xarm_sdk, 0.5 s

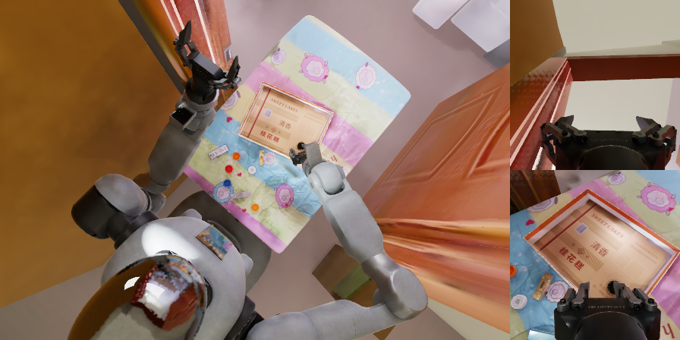R 466 5 90, 25 43 -87, 86 -52 -1, 40. L 376 234 747, 30 -7 95, 8 -99 -10, 102. Camera 200 -11 1329, 8 6 -99, 65 -76 1
right.set_servo_cartesian([465.9, 4.8, 90.2, -179.6, -29.6, 58.6])
right.set_gripper_position(336)
left.set_servo_cartesian([375.9, 234.2, 746.8, -5.8, -16.9, -173.9])
left.set_gripper_position(850)

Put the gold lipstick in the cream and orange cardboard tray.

right.set_servo_cartesian([456.1, 11.4, 99.6, -180.0, -29.9, 59.8])
right.set_gripper_position(344)
left.set_servo_cartesian([375.8, 234.2, 747.0, -5.9, -16.8, -173.9])
